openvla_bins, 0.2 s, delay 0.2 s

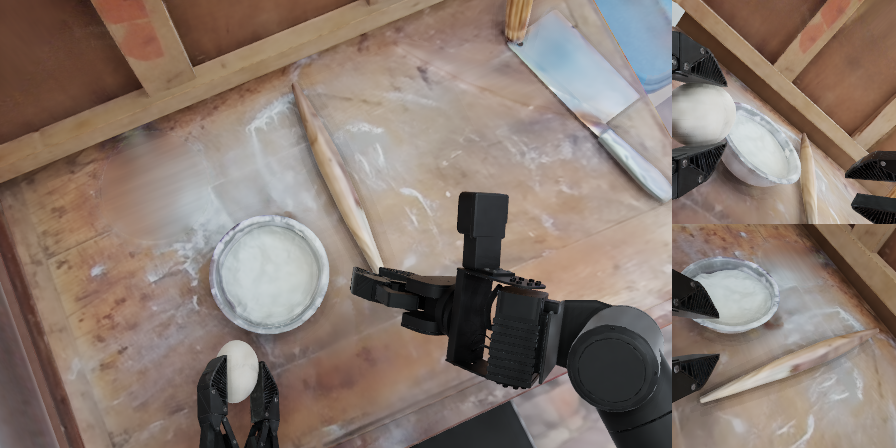R 47 65 990, -53 -15 84, 84 4 54, 34. L -116 170 995, -8 -91 41, 73 23 65, 53. Camera 1090, 0 -22 -97

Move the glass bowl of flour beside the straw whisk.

121 129 132 119 125 133 76 128 127 127 126 88 147 78
